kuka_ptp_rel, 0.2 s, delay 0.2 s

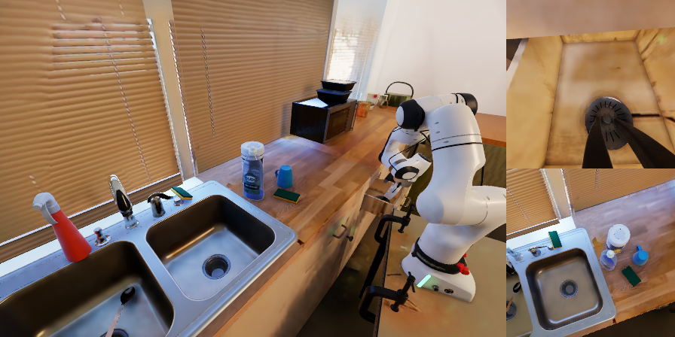R joints -55 40 -17 -124 73 153 -77, 159 -519 57, 30 -6 -95, -21 -98 0, 24. Camera 250 736 855, 48 -73 -49, -84 -54 -1

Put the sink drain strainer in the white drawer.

PTP_REL {A1 0.77, A2 -1.81, A3 -0.90, A4 -1.07, A5 -1.61, A6 -0.46, A7 1.53}
GRIP(26.0)
